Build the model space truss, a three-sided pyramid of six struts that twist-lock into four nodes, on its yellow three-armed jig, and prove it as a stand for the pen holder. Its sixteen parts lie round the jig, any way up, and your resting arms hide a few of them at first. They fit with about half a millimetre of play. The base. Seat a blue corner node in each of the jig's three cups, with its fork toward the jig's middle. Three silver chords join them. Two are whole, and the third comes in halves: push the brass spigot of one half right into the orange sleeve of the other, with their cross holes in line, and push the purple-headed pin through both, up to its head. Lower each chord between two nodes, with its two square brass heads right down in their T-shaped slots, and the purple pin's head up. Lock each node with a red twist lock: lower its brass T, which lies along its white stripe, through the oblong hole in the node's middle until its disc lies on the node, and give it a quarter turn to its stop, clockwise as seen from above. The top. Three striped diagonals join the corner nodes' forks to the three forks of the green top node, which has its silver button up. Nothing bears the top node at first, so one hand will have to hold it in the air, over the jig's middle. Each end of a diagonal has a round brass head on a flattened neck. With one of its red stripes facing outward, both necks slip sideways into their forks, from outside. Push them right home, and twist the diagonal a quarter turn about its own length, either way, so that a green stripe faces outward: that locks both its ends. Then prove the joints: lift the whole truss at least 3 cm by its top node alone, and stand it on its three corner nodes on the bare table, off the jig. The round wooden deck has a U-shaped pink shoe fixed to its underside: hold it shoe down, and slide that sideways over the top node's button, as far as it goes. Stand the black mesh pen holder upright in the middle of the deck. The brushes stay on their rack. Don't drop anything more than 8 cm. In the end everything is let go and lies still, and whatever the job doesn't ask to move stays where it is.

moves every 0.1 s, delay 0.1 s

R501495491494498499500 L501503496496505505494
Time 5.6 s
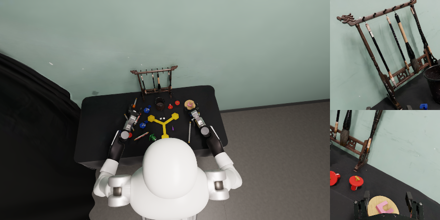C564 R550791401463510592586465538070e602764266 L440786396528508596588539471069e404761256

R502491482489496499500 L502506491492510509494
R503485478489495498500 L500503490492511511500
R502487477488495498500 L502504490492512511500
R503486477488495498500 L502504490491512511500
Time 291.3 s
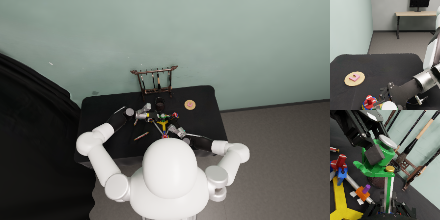C564 R505794378447509584571450550013e603745296 L496777369592538510510500401034e403711303

R496503496
R498502497
R499501499
hold
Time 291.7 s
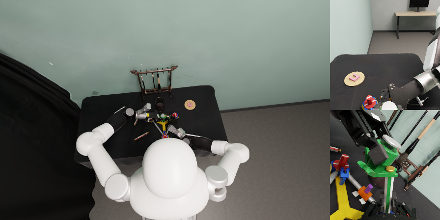C564 R504795377445510583569450552013e604743297 L496777369592538510510500401034e403711303

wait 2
R500500499497494498490
R499500499494487496490
R500500500493485495490
R500500499493485494490
R500500499492485494490
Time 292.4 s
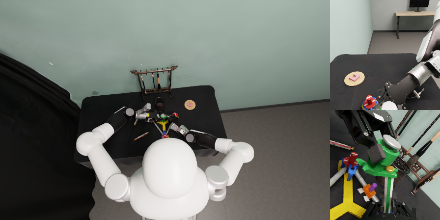C564 R504795377430522568552451570013e608737298 L496777369592538510510500401034e403711303

R500500499492485495490
R500500500493485495490
R500500500493485495490
R500500500493485495490
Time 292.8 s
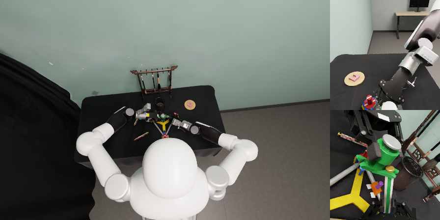C564 R504795377419535547531457585013e608731300 L496777369592538510510500401034e403711303

R500500500493485495490
R499500500493485495490
R499500500493485494490
R499500501496492497490
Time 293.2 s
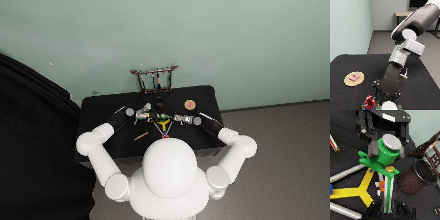C564 R504795376414544527511464593013e606728304 L496777369592538510510500401034e403711303

hold
hold
hold
R499500500500500500521
R499500500500500500521
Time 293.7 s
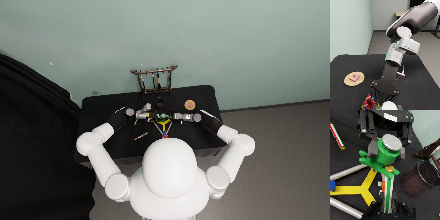C564 R504795376414545525509464593023e605728305 L496777369592538510510500401034e403711303

R500500500500500500517
hold
hold
hold
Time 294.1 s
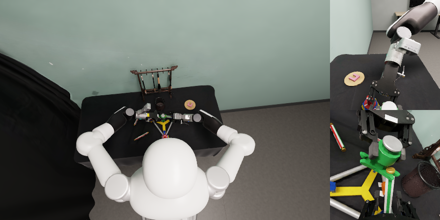C564 R504795377414544528511463592033e606728304 L496777369592538510510500401034e403711303

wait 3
R500500500503506502500
R501499501506513504500
R500502496507514505500
R499502495507514505500
R498502495506514505500
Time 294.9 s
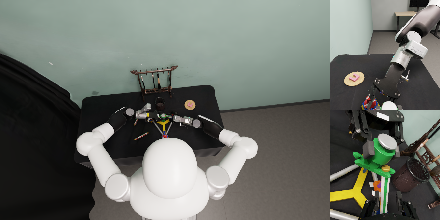C564 R505795378419535548531456584033e608731301 L496777369592538510510500401034e403711303

R498501495506514506500
R498501496506514506500
R498502496506514505500
R496501495506514505500
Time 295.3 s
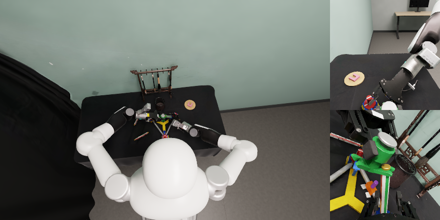C564 R506795379430523568552451570033e608736298 L496777369592538510510500401034e403711303

R495501495507514506500
R495501496507514506500
R495502496506513505500
R496502497503507503500
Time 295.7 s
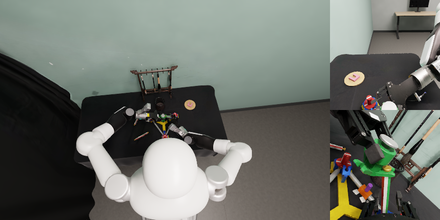C564 R505795377446510584570450551033e604744296 L496777369592538510510500401034e403711303

R496502498e497508496
Re500504496
hold
hold
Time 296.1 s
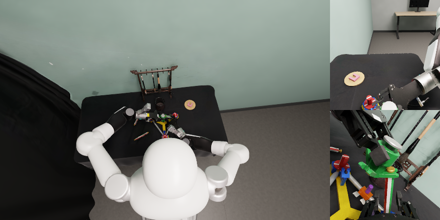C564 R504795377446509584571450550033e603746296 L496777369592538510510500401034e403711303

hold
hold
R500500500500500500466
R500500500500500500466
R500500500500500500479
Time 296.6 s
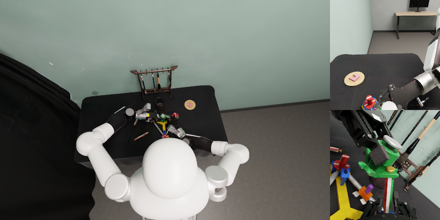C564 R504795377446509584571450550014e603746296 L496777369592538510510500401034e403711303

R500500500500500500487
R500500500500500500487
R500500500500500500487
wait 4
R500500499497494498490
R500500499494487496490
R500500500493485495490
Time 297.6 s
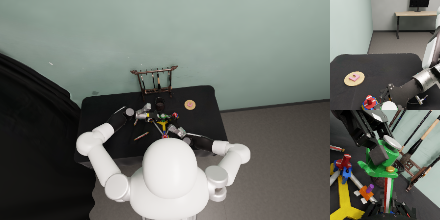C564 R504795377439514578564450559014e605743296 L496777369592538510510500401034e403711303

R501500500493485494490
R501500500493485494490
R500500500493485495490
R500500500493485495490
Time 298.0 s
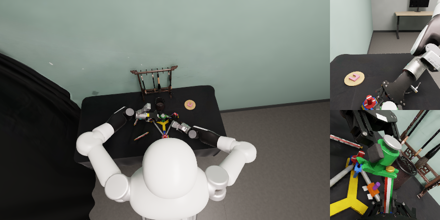C564 R504795377424529558542454578014e609735298 L496777369592538510510500401034e403711303

R500500500493485495490
R500500500493485494490
R500500500493485494490
R500500500493485495490
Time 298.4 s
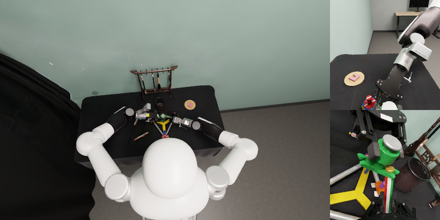C564 R504795376416540536519461590014e607730302 L496777369592538509510500401034e403711303

R500500501493485495490
R500500502496491497490
hold
hold
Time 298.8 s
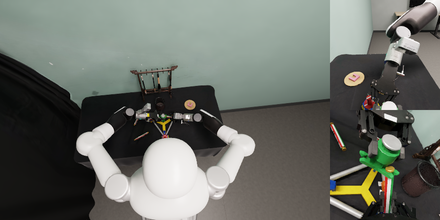C564 R504795377414545524508465593014e605728305 L496777369592538510510500401034e403711303

hold
hold
R499500500500501500534 L499500500500500500514
R499500500500501500534 L499500500500500500511
R499499499500500500527 L500500500500500500509
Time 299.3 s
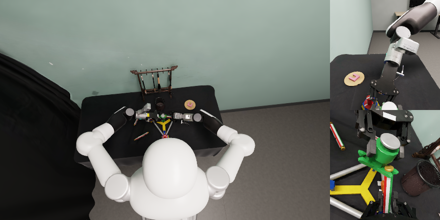C564 R504796377414545525509465593042e605728305 L496777369592538509510500401043e403711303

R500499499500500500508
hold
hold
hold
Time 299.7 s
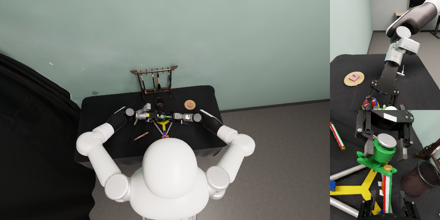C564 R504795377414545525508465593046e606727304 L496777369592538509510500401043e403711303

R510490495
R519479490
R516484495
R506481496497498499500 L485486499
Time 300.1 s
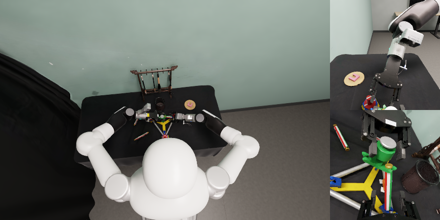C564 R509790374414546524508466594046e610724302 L495776369592538509510500400043e401709301

R501474492492496497500 L470472497501500501500
R497469496490495496500 L469474500506505505500
R491471498489495496500 L476483498510511509500
R487472500489495496500 L481488499512512510500
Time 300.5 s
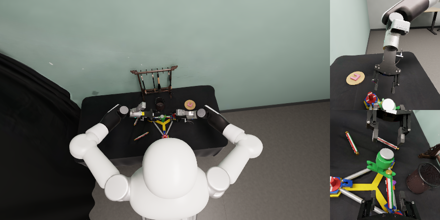C564 R508781370416554511500480598046e609719304 L486768367590543504501507400043e398704299

R488473500489494496500 L482490500512512511500
R488473500488494496500 L483491500511512511500
R488473500488495495500 L485490500512512510500
R492483501494497497500 L484491499512512511500
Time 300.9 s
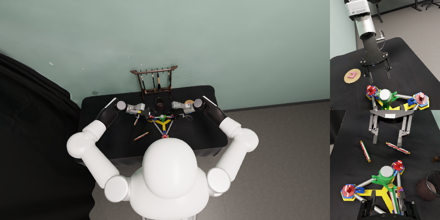C564 R504771369421560492490500600046e603715310 L478764366581559496478524406043e398697299

R496492503 L484491499511512511500
L485490499511512510500
L484491499511512510500
L484492499512512511500
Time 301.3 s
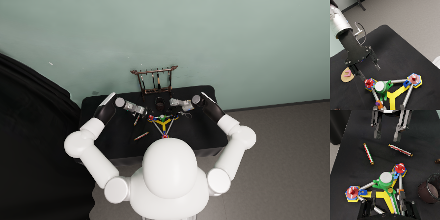C564 R503770369421561492490500600046e601713312 L471761365570571493457534416043e398691298

L485492498512512511500
L485493498511513510500
L484495499511513510500
L484498500511513510500
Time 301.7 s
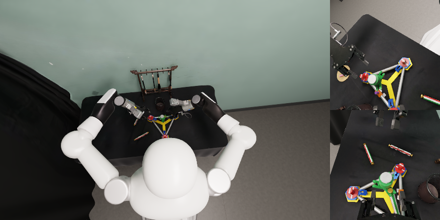C564 R503770369421561492490500600046e601713312 L464758365556582494437538433043e399686297

L485500500511513510500
L485504502510513510500
L486507502510514509500e504489499
L486512504510514509500e503493500
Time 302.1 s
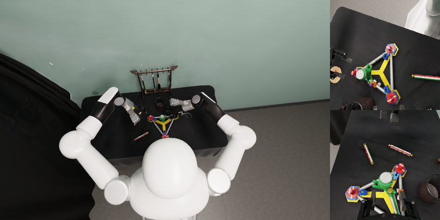C564 R503770369421561492490500600046e601713312 L458761366543590498420537453043e399684297

L484515504510514510500
L486521505510514508500
L487525506509515507500
L487530506508515507500
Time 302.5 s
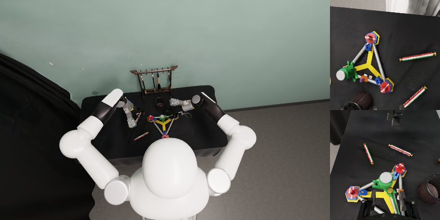C564 R503770369421561492490500600046e601713312 L452768368532595503409532475043e399685297

L487532508508514507500
L493521504504508504500
L492521505504509504500
L488527510508513506500
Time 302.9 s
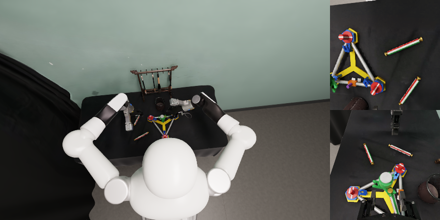C564 R503770369421561492490500600046e601713312 L447778372524597508403525494043e399690299

L492522504504508504500
L493522503504508504500
L488527509508513506500
L492522503504509504500
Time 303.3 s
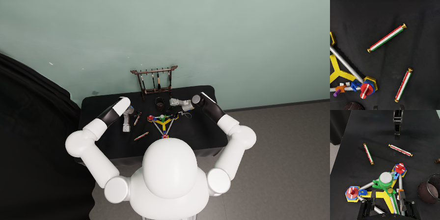C564 R503770369421561492490500600046e601713312 L443789374518598514402516514043e399696300

L493520503504507504500
L491521508506510505500
L492522504505509504500
L496513502503504502500
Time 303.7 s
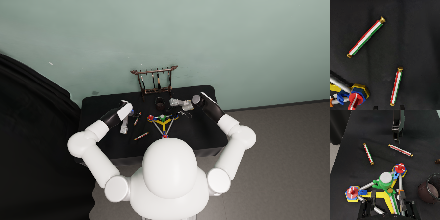C564 R503770369421561492490500600046e601713312 L440796377514597519404508526043e399699300

L496511500502504502500e503498502
L495512502502506503500e504497503
L494511502502505503500
L496508503503503502500
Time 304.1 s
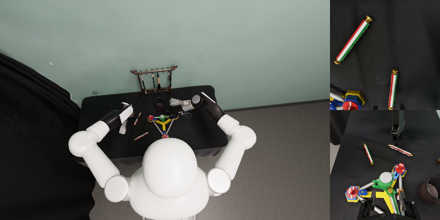C564 R503770369421561492490500600046e601713312 L438800378513597521406505533043e400700301

L496509501502503502500
L497509500501503502500
L496509501501503502500
L496508502502503502500
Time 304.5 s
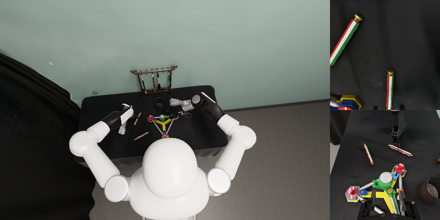C564 R503770369421561492490500600046e601713312 L437803379511596524407501537043e400701301

L497506501
L499503499
hold
hold
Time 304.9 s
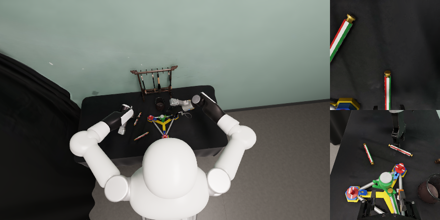C564 R503770369421561492490500600046e600713312 L436804379510596524407500538043e401702302

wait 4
R491507499501499497500 L502513503500501500484
R485513497502498494500 L503523505500501500484
R483514495502497494500 L501525504499500500489
R487510496502498495500 L500519504
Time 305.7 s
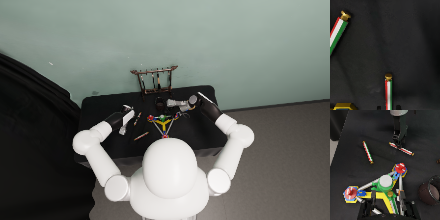C564 R498774369425566492488498599046e597713314 L437811381511596524408501539028e403705304

R489509498501499497500 L500513503
R491508498 L500509502
R493509498 L499506502
R494509498 L499505502
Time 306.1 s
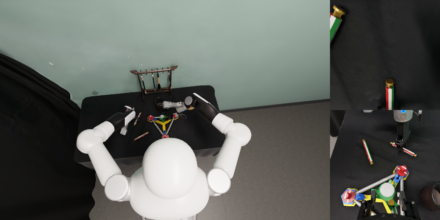C564 R494776368426567492487498599046e594713316 L438815381511596524408501539028e405707305

R495508499 L499504502
R495508499 L499504501
R495507499 L499504501
R496507499 L499504501
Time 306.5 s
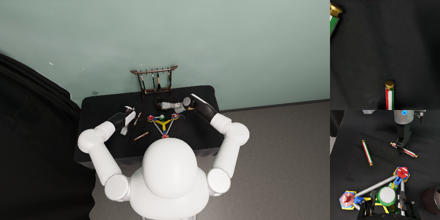C564 R492777368426567492487498599046e593714316 L438816382511596524408501539028e406708306

R499505500 L499502502
R500504500 L499501501
R501503500
R501503499
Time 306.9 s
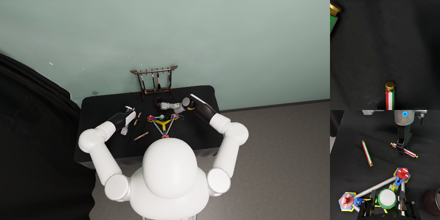C564 R492778368426567492487498599046e592715316 L438817382511596524408501539028e406709306

R501503499
R501503499
hold
hold
hold
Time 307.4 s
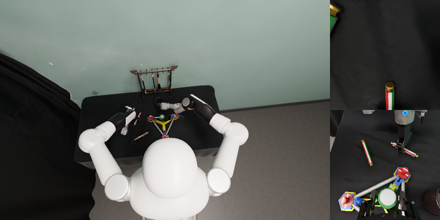C564 R492779367426567492487498599046e592715316 L438817382511596524408501539028e406709306

hold
R500500500500499500460 L499500501500500500472
R500500500500499500460 L499500500500500500472
R500500501500500500466 L500500500500500500484
R500500501500500500467 L501500500500500500488
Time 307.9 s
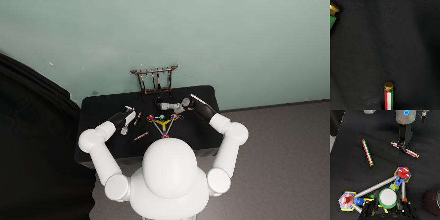C564 R492779367426567491487498599034e592715316 L437817382511596524408500539013e406709306

R500500500500500500467 L501500500500500500488
L501500500500500500488
L501500500
hold
R502497502499502504490 L502485499499498499490
R504495503498504508490 L503470499498497498490
R504495503498503508490 L502468503500497498490
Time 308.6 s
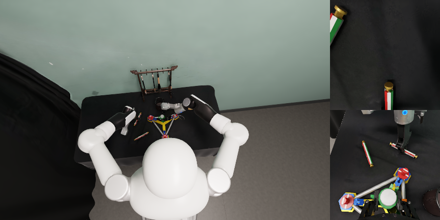C564 R493778368422562493490499599034e594716316 L438811381511597522407503536013e405707305

R502498501499501504490 L505478502498492495490
L509484498495487491490
L509485500494486490490
L507487500494486490490
